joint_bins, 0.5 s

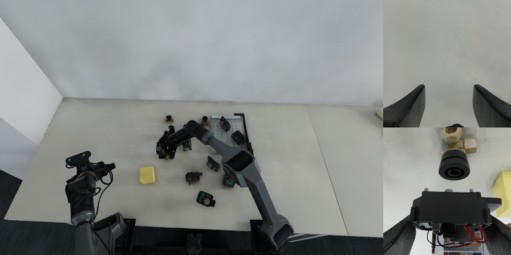R joints 39 137 -109 53 49 94, 356 159 60, -5 71 -70, -100 -8 -1, 64. L joints 25 44 -29 -2 40 1, 197 386 171, 58 28 -77, 44 -90 0, 45. Camera -94 -2 937, 54 2 -84, 4 -100 0

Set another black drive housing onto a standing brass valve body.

128 127 131 130 126 126 129 128 128 128 128 128 128 117
